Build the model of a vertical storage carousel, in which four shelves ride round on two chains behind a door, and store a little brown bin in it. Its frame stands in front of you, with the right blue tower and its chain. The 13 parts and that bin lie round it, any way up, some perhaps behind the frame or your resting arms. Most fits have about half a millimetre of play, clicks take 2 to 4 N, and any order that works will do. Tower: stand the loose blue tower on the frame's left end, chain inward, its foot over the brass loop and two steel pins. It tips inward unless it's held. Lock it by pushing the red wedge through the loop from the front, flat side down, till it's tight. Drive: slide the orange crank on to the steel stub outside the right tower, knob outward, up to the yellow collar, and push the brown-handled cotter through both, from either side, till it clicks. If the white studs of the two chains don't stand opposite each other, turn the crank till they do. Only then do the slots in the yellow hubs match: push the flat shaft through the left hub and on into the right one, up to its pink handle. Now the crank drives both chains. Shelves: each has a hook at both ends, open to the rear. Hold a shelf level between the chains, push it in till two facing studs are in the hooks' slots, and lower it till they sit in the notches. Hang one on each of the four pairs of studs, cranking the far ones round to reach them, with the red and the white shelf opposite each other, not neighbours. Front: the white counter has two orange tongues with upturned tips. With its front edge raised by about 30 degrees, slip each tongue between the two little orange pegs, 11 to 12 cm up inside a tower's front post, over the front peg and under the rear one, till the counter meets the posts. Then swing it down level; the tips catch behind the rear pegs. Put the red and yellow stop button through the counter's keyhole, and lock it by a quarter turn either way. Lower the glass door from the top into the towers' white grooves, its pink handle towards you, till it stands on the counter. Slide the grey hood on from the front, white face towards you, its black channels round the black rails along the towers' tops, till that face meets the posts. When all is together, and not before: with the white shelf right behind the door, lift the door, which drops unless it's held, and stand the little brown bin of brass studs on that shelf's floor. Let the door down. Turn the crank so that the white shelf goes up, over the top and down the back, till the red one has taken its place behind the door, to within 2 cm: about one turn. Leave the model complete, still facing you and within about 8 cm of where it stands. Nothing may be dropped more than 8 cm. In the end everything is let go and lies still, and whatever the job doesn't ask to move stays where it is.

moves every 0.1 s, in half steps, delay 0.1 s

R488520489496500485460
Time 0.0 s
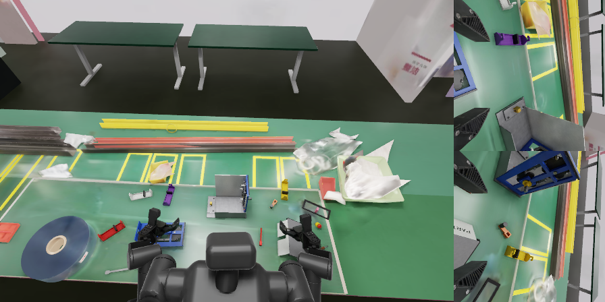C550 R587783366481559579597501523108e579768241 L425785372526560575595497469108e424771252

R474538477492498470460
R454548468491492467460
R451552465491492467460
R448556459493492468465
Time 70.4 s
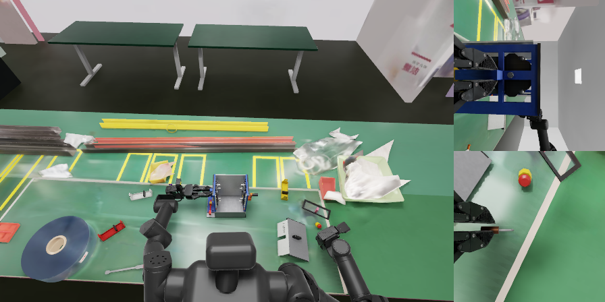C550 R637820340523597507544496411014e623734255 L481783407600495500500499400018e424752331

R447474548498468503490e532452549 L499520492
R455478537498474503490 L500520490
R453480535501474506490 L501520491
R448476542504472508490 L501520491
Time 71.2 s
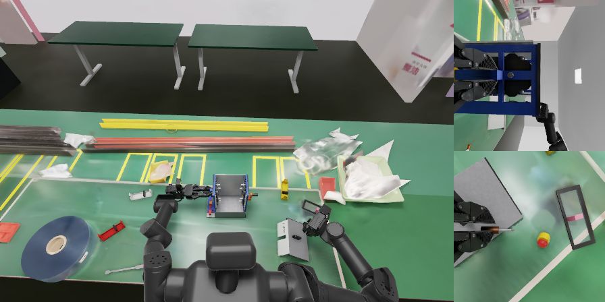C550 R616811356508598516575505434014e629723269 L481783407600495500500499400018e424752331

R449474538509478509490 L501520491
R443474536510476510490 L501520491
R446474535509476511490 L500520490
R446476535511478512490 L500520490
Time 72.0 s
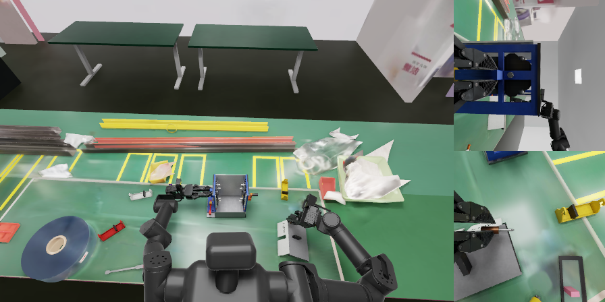C550 R593803370484594530588528461014e630722277 L481783407600495500500499400018e424752331

R429496531512484521490 L500520493
R429498531511486520490 L500520493
R429500528508486520490 L499520492
R428500530508486520490 L500520490
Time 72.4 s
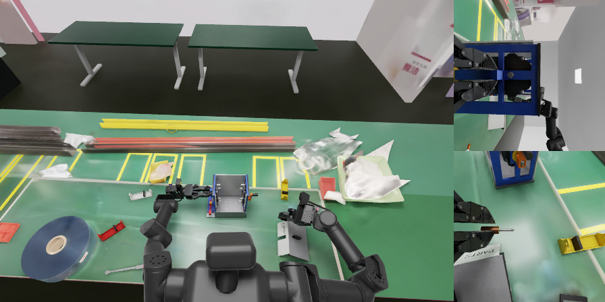C550 R580803374469589533587541471014e627729280 L481783407600495500500499400018e424752331

R452498523506492512490 L501520491
R451498522506492512490 L501520491
R438502522507488515490 L499520492
R427504524506486519490 L499520492
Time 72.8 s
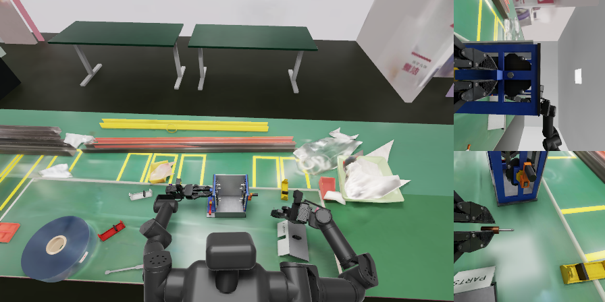C550 R569803379457584534584551480014e623736284 L481783407600495500500499400018e424752331

R447500519504490512490 L500520493
R449500520502492511490 L500520493
R439502523505488513490 L499520492
R429502524504486515490 L500520490
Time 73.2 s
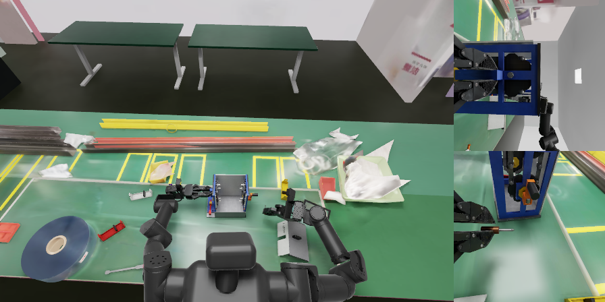C550 R555804383445577532578561489014e618743290 L481783407600495500500499400018e424752331

R447500519502492511490 L501520491
R456498518503494510490 L501520491
R461500514501492508490 L499520492
R463500511500492507490 L499520492
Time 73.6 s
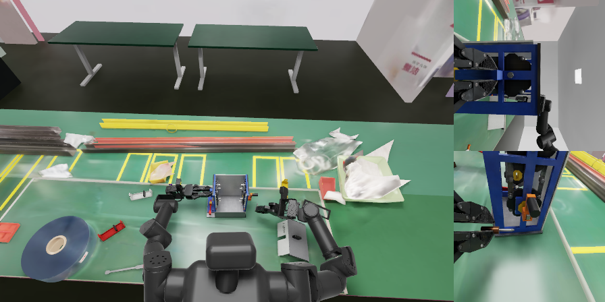C550 R546804386437572529574567494014e613747296 L481783407600495500500499400018e424752331

R470500511501494506490 L500520493
R474500509502496504490 L500520493
R478500507500496503490 L499520492
R482500505 L500520490
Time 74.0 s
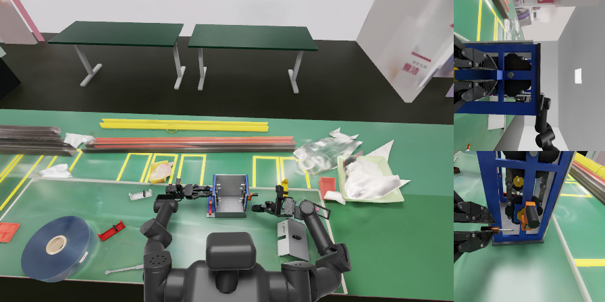C550 R541805388434570528572569497014e610749299 L481783407600495500500499400018e424752331

R487500505500498503490 L501520491
R487500505502498504490 L501520491
R487500505 L499520492
R486500502500496503490 L499520492
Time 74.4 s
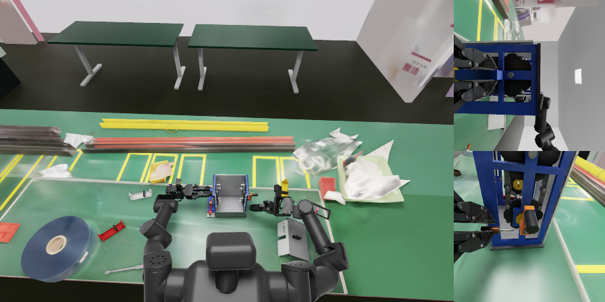C550 R538805389432568527571571498014e609749301 L481783407600495500500499400018e424752331

R492500501 L500520493
L500520493
L499520492
L500520490
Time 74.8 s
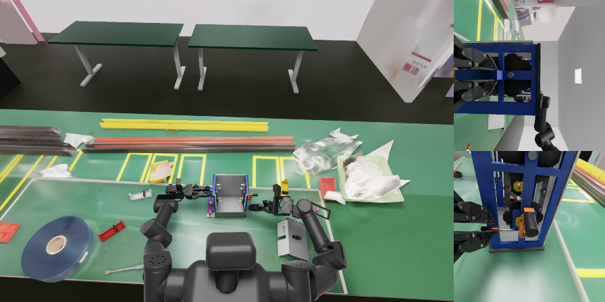C550 R537805389432568526570571499014e608749302 L481783407600495500500499400018e424752331

L501520491
L501520491
L500520493
L499520492
